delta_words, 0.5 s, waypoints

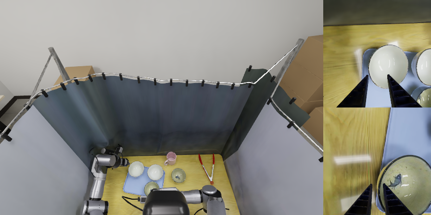R -112 1274 324, -40 89 23, -2 -26 97, 21. L -303 1182 541, 29 89 36, 96 -28 -9, 35. Camera 1333, -2 72 70, 100 3 0

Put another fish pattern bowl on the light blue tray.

R right 1 up 15 near 4 tipaway 0 open 15 L right 0 tipaway 0 open 1
